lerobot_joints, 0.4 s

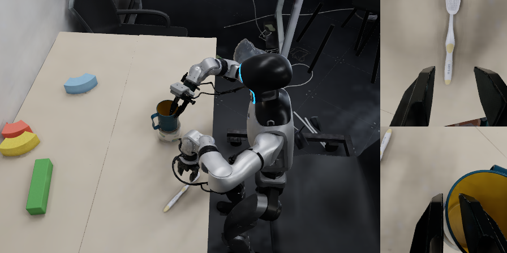R joints -49 -58 9 -23 53 67 31, 313 -69 144, 43 70 -57, 87 -50 3, 15. L joints -105 67 -95 -32 -3 42 -74, 246 145 79, 10 18 -98, -83 55 2, 40. Camera 180 746 1094, 6 -63 -78, -100 -9 0
{"right_j1.pos": -49.3, "right_j2.pos": -57.8, "right_j3.pos": 8.7, "right_j4.pos": -23.5, "right_j5.pos": 52.8, "right_j6.pos": 67.3, "right_j7.pos": 31.3, "right_grip.pos": 19, "left_j1.pos": -105.5, "left_j2.pos": 67.4, "left_j3.pos": -95.5, "left_j4.pos": -32.5, "left_j5.pos": -3.0, "left_j6.pos": 41.9, "left_j7.pos": -74.2, "left_grip.pos": 48}

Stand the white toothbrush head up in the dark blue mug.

{"right_j1.pos": -50.0, "right_j2.pos": -58.5, "right_j3.pos": 7.5, "right_j4.pos": -23.8, "right_j5.pos": 53.8, "right_j6.pos": 68.7, "right_j7.pos": 31.7, "right_grip.pos": 39, "left_j1.pos": -96.3, "left_j2.pos": 63.1, "left_j3.pos": -100.1, "left_j4.pos": -26.8, "left_j5.pos": 1.6, "left_j6.pos": 41.1, "left_j7.pos": -64.9, "left_grip.pos": 35}
